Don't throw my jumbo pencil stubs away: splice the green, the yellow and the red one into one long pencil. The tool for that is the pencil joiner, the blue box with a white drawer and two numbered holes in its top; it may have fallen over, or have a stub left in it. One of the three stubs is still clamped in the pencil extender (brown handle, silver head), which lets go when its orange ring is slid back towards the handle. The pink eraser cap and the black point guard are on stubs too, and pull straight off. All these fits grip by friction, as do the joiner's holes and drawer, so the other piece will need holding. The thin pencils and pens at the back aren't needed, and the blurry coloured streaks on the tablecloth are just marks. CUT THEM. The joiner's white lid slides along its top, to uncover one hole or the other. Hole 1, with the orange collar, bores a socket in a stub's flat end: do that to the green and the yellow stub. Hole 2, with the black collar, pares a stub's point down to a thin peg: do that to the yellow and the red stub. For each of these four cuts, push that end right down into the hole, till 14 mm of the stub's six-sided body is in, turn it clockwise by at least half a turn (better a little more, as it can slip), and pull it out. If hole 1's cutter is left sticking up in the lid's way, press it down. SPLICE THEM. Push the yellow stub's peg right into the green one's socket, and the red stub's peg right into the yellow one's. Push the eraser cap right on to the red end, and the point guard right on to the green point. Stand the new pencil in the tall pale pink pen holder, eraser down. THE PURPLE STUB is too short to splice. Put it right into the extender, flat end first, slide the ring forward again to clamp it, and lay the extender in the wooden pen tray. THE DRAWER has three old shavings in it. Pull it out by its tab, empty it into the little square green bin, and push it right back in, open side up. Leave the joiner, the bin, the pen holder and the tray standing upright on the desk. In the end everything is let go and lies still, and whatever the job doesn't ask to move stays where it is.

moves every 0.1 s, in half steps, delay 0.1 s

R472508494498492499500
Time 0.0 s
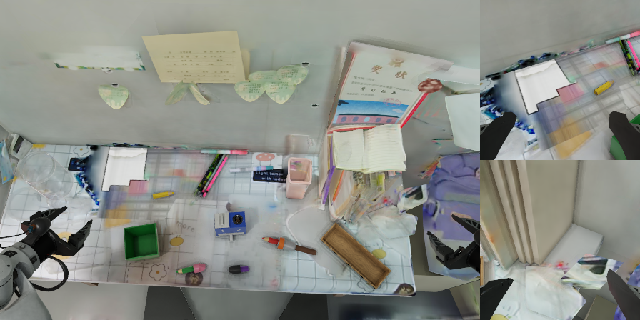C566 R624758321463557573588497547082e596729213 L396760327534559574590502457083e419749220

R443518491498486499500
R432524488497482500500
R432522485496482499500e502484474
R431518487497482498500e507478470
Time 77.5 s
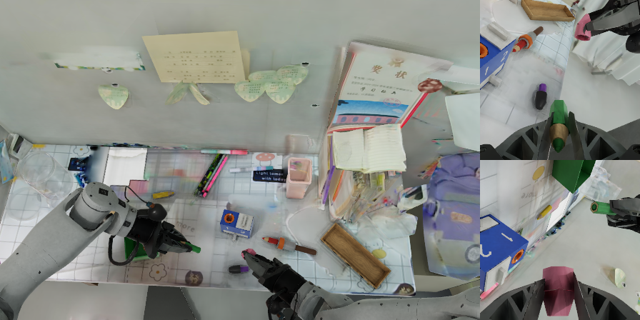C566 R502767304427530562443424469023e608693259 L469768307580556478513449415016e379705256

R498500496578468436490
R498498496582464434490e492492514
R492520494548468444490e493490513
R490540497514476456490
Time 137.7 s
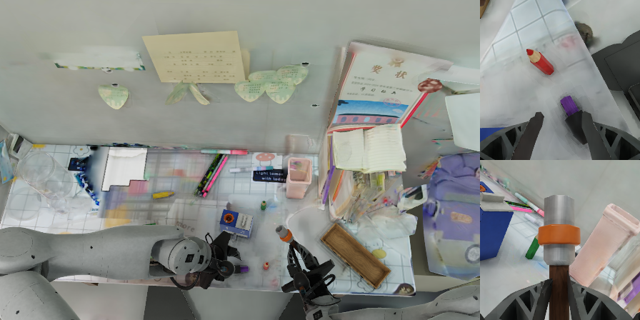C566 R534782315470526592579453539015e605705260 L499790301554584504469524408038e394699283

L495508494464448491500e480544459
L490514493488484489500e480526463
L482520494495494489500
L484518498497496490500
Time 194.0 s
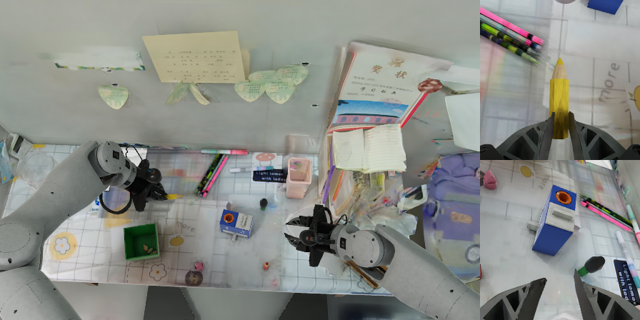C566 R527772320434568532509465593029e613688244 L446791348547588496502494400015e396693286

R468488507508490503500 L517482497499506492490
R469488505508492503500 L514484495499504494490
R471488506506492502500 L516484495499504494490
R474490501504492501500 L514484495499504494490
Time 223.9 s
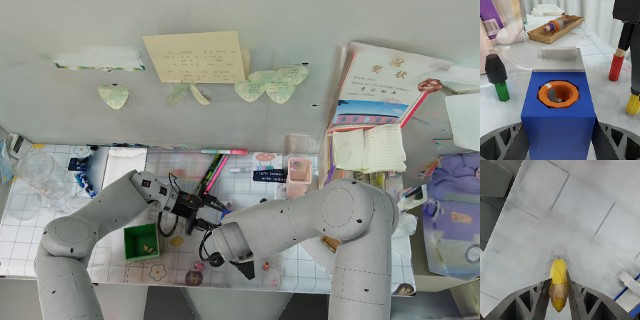C566 R499799305501600500457500590015e549673301 L492793331588542479477500403044e413711292

R500504497
R498504499
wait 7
R500500500500502500516
R500500500500502500516
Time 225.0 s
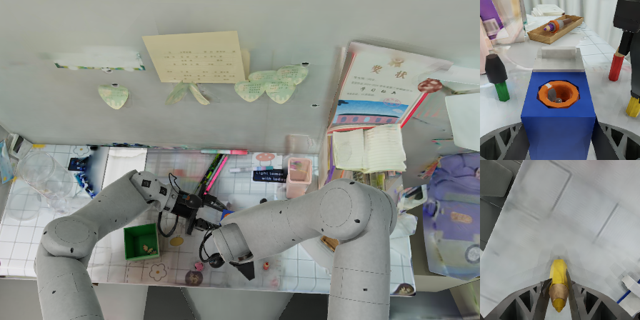C566 R499800305501600500456500590016e549673302 L492793332588542479477500403044e413711292

R502500501500502500513
hold
hold
hold
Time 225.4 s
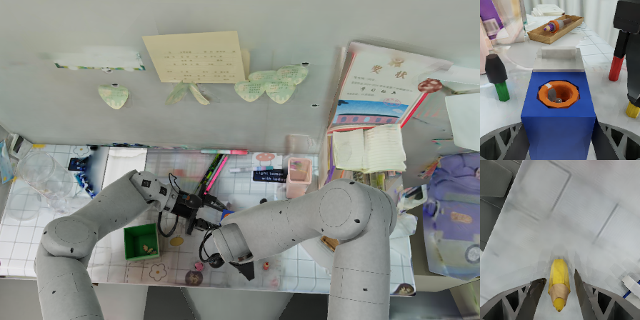C566 R499801305501600500457500590029e549673301 L492793332588542479477500403044e413711292

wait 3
R498468499
R498438499
R498428506502502504500
R501434508503504507500
R507450515502512514500
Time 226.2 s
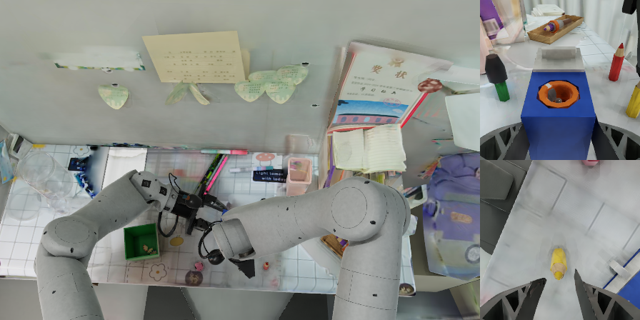C566 R499790305499600500459499591029e554666299 L492793332588542479477500403044e413711292

R508462520504516522500
R511472525503522527500
R514474525502524528500
R514480525502522528500
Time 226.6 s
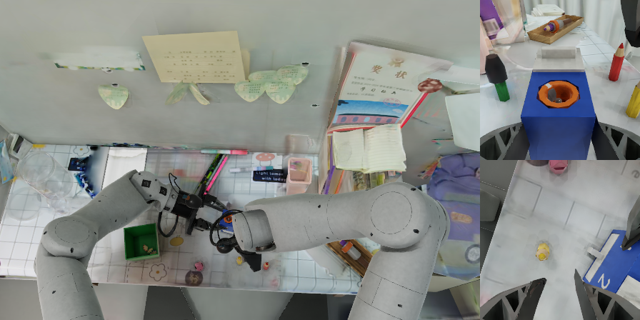C566 R500782310483599504472491596029e568663295 L492793332588542479477500403044e413711292

R512486521500520527500
R512490521498520526500
R512494521497520525500
R512496521496518526500
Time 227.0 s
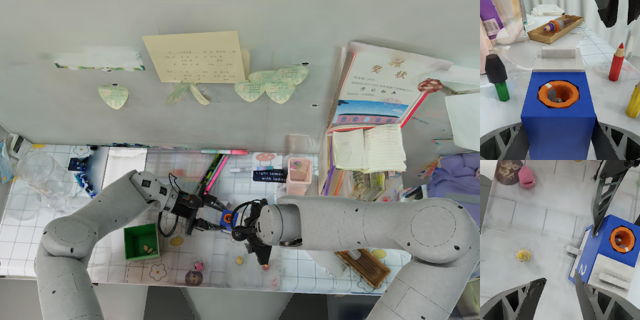C566 R502779315465593508489487599029e582666288 L492793332588542479477500403044e413711292

R514496522497518528500
R515500523496520526500
R514502522496520526500
R514506525494520528500
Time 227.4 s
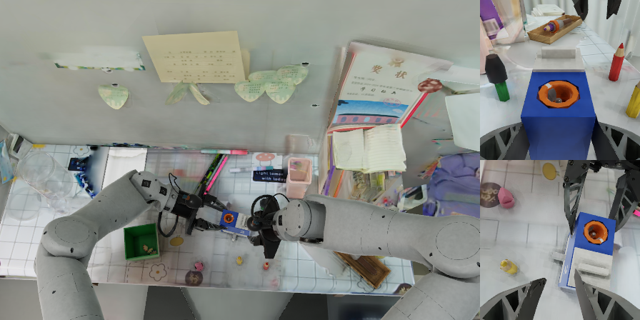C566 R504778320448585512504489599029e591671282 L492793332588542479477500403044e413711292

R516510526492520531500
R512510514494512518500
R511512513495510514500
R502510514496510519500
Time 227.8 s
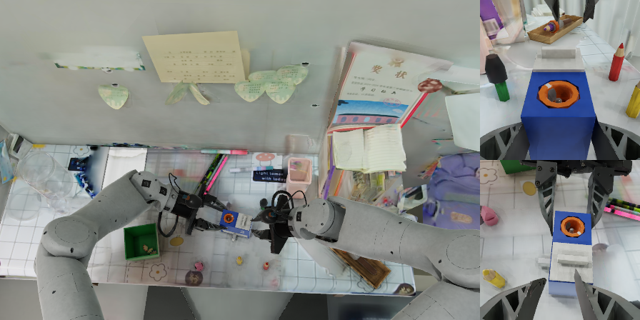C566 R506779324436575515517495598029e597677278 L492793332588542479477500403044e413711292

R508512513495508514500
R501510506498504506500
R493508507499502504500
R490510503
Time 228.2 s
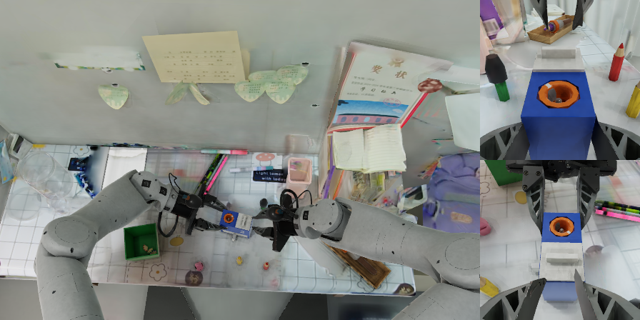C566 R507781327431570517522499597029e597681278 L492793332588542479477500403044e413711292

R490510503499500504500
R490510503499502504500
R493512503499502504500
R493504503
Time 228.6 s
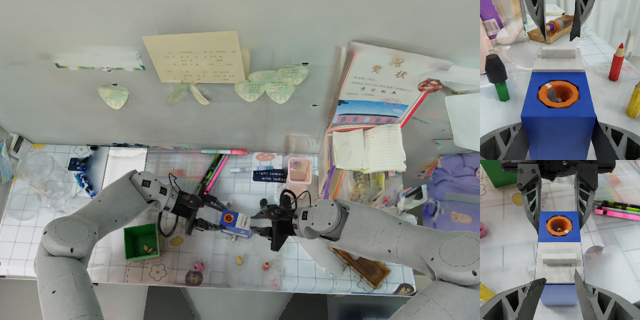C566 R506783327429568517524500597029e596683279 L492793332588542479477500403044e413711292

hold
R496498499
R496498499
R496498499
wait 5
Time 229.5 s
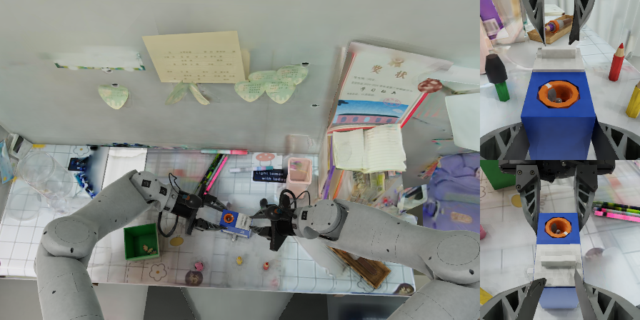C566 R505784328429568517524500597029e596683279 L492793332588542479477500403044e413711292

hold
R498500499500500500485
R498500499500500500485
R500500500500500500491
hold
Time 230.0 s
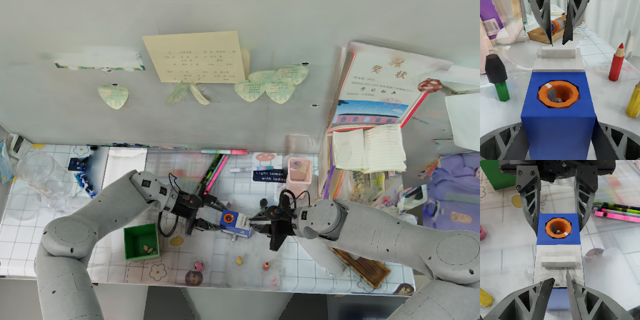C566 R505784328429568517524500597015e596683279 L492793332588542479477500403044e413711292

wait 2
R494500501
R490500500
R493500500
R493502500
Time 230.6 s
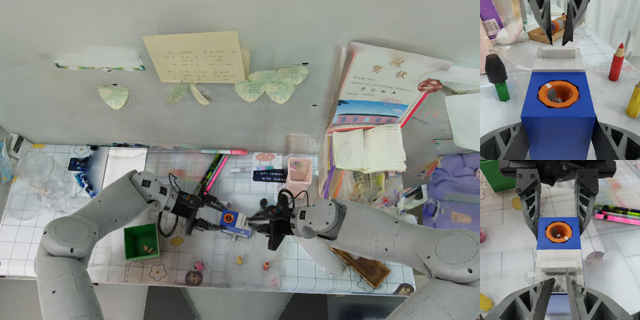C566 R504784328428567517524500597015e595683280 L492793332588542479477500403044e413711292

R489502502
R489502502
R492502504
R490502503
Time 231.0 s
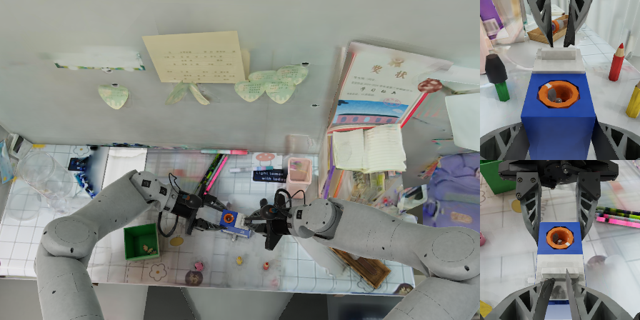C566 R502784328428567517524500597015e594684281 L492793332588542479477500403044e413711292

R490500503
R489500502
R488502503
R489502502
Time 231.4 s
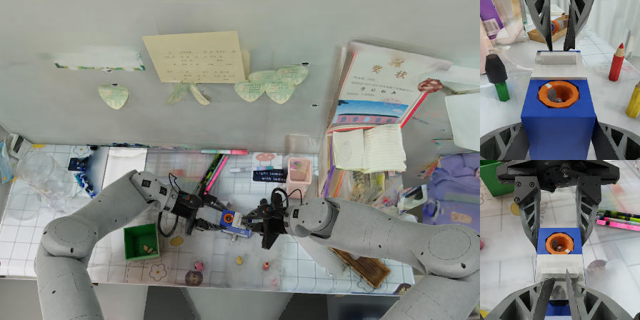C566 R500784329428568517524500597015e593684282 L492793332588542479477500403044e413711292

R490502503
R488502503
R490500503
R490500503
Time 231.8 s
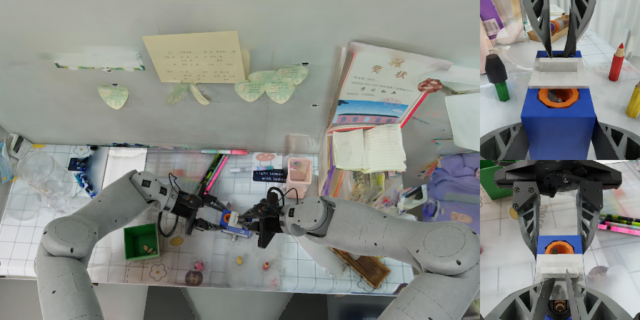C566 R498784329428568517524500597015e592684284 L492793332588542479477500403044e413711292

R488502503
R488502503
R490502503
R490500503
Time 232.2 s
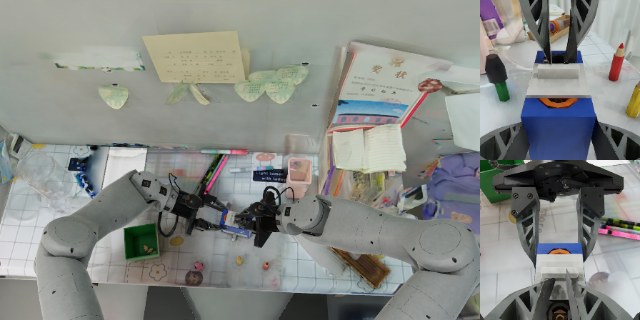C566 R495784330428567517524500597015e590685285 L492793332588542479477500403044e413711292

R490500503
R489500502
R488502503
R489502502
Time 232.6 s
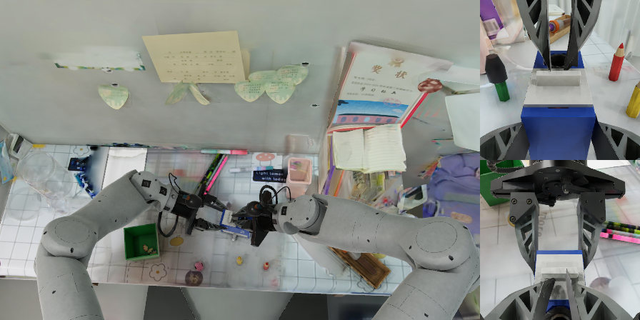C566 R493784330428568517524500597015e589685286 L492793332588542479477500403044e413711292

R494502501
hold
hold
hold
R521484491500502500519
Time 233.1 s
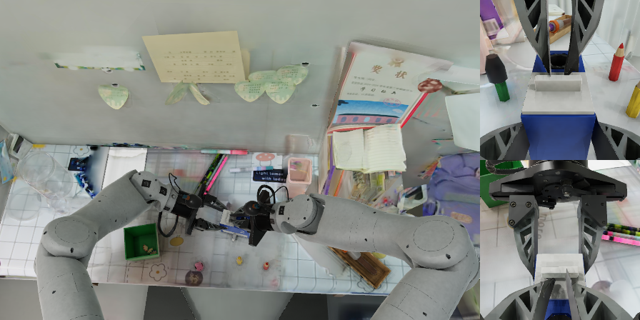C566 R492784331428568517524500597015e589685286 L492793332588542479477500403044e413711292

R543468482500502500519
R555476465503508502511
R551490450504512505500
R541500443501510506500
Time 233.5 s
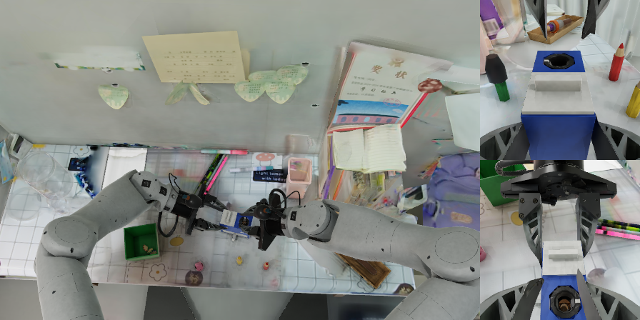C566 R500780326428566521527499596033e596682279 L492793332588542479477500403044e413711292

R540500448501510506500
R543504444503514507500
R541508446503514507500
R540512445501514508500
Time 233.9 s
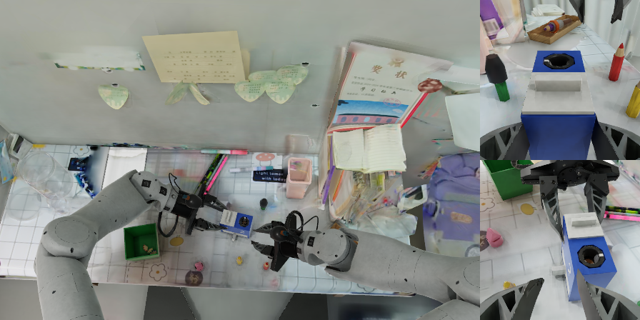C566 R508780316428563529535498593033e605684267 L492793332588542479477500403044e413711292

R544516443503516510500
R539518447501514508500
R536522450501516508500
R534524456503516510500
